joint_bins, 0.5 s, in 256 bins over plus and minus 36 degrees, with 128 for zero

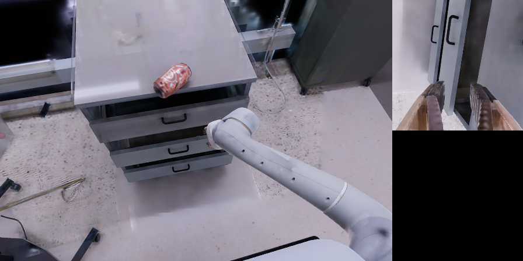R joints -46 49 86 82 -58 66 -60, 574 -167 -168, 44 15 -89, 89 10 45, 30. Camera 157 -10 672, 47 -13 -87, -26 -97 0

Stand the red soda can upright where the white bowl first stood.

136 115 141 68 184 179 55 95
